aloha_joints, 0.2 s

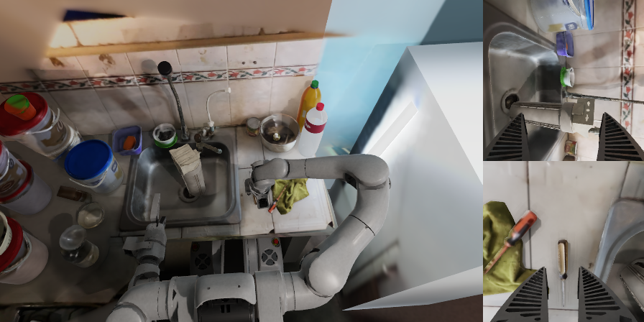R joints 26 -48 -126 -125 -26 13 59, 460 -115 55, 28 3 -96, -12 99 0, 51. L joints 153 -17 -14 -164 -97 20 24, 367 267 166, 94 1 -35, 35 -3 94, 118. Camera -94 -47 1230, 52 -1 -85, -6 -100 -2
[2.671, -0.289, -0.242, -2.862, -1.692, 0.342, 0.427, 0.99, 0.446, -0.839, -2.205, -2.187, -0.462, 0.233, 1.023, 0.43]

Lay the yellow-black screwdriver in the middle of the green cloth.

[2.671, -0.289, -0.242, -2.862, -1.692, 0.342, 0.427, 0.99, 0.401, -0.825, -2.224, -2.179, -0.512, 0.201, 1.000, 0.42]
